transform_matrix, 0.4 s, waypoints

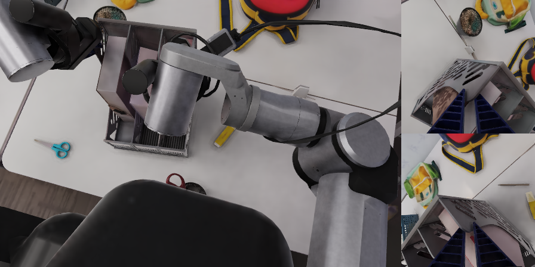R 452 82 307, 62 7 -78, -51 -72 -47, 15. L 425 303 311, 47 6 -88, 75 -55 37, 16. Camera 141 -26 929, 23 6 -97, 26 -96 0
right matrix: 0.595 -0.512 0.619 0.452 -0.692 -0.719 0.071 0.082 0.409 -0.470 -0.782 0.307; gripper: 0.015
left matrix: 0.466 0.749 0.471 0.425 0.831 -0.553 0.057 0.303 0.303 0.365 -0.880 0.311; gripper: 0.016

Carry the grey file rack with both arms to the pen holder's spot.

right matrix: 0.587 -0.499 0.637 0.456 -0.695 -0.714 0.081 0.085 0.415 -0.491 -0.766 0.340; gripper: 0.000
left matrix: 0.450 0.741 0.498 0.430 0.832 -0.550 0.067 0.307 0.324 0.384 -0.865 0.341; gripper: 0.000
